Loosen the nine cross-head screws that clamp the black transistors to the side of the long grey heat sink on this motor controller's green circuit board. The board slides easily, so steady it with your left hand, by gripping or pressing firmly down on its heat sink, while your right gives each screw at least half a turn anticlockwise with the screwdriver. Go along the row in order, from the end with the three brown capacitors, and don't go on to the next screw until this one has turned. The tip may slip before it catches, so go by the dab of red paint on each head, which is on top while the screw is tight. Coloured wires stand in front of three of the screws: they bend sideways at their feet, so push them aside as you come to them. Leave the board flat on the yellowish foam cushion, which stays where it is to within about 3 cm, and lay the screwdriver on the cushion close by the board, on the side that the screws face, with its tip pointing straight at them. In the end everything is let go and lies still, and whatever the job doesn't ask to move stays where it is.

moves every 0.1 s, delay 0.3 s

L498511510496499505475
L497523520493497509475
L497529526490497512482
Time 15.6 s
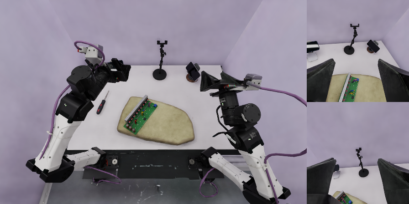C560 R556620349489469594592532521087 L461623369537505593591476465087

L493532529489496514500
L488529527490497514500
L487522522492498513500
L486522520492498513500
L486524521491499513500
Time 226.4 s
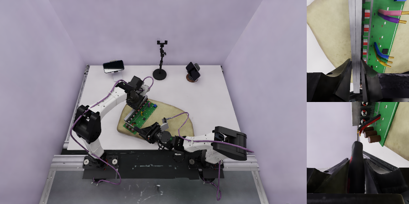C560 R479714324424527559521596483027 L470722370518596522578500438016

R499499498 L487540459477499510490
R499498497 L487539459477499510490
R499499497 L487539459477499510490
R499499497 L488539460477499510490
R499499498 L487539459477498510490
R499499498 L487539459477499510490
R499499497 L487540459477499510490
R499500497 L487539459477499510490
R499501497 L487539459477499510490
R499502497 L487539459477499510490
R500502497 L487539459478499510490
R500502497 L487539459477499510490
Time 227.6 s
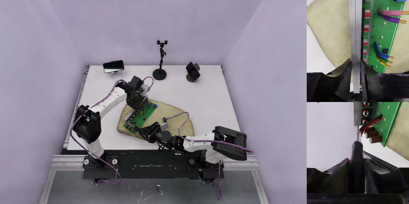C560 R479713324424526559520597483027 L470722370518596522578500438016

R501502500 L488539460477499510490
R503502502 L488540459477499510490
R504502504 L487539459477499510490
R506502506 L487539459477498510490
R506502505 L488539459477499510490
R505502504 L487539459477499510490
R505502503 L487539459477499510490
R505502503 L487539459477499510490
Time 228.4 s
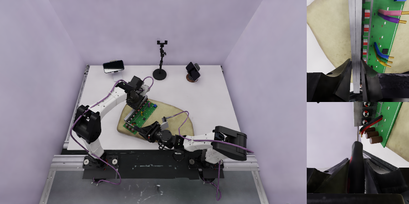C560 R479713325423526558521596483027 L470722370518596522578500438016

R505502503 L487539459477499510490
R505502503 L487539459477499510490
R505502503 L488539459477499510490
R505502502 L487539460477499510490
R505502502 L487539459477499510490
R504503502 L487539459477499510490
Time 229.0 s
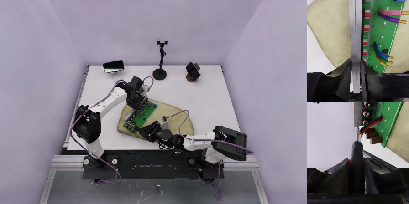C560 R479713325422527557521596483027 L470722370518596522578500438016

R503503501 L487539459477499510490
R502503501 L487539459478499510490
R501503501 L487539459477499510490
R501503501 L487539460477499510490
R501503502 L487540459477499510490
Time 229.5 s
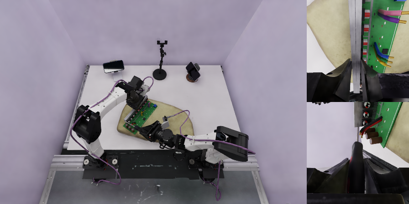C560 R480713325423526558520596483027 L470722370518596522578500438016

R501503501 L487539459477499510490
R501503501 L487539459477499510490
R501503501 L488540459477499510490
R501503501 L487539459477499510490
R501502501 L487539460478499510490
R501502501 L487539460478499510490
R500502501 L487539460477499510490
R500502501 L487540459477499510490
R500502501 L488540460477499510490
R500502500 L487539459478499510490
R499502497500501499490 L487539460477498510490
R498502495501502500490 L487539460478499510490
R497501492501503500490 L487540459477499510490
R497501490501503500490 L487539459477499510490
R496501489501503501490 L487540459477499510490
R496501488 L487540460477499510490
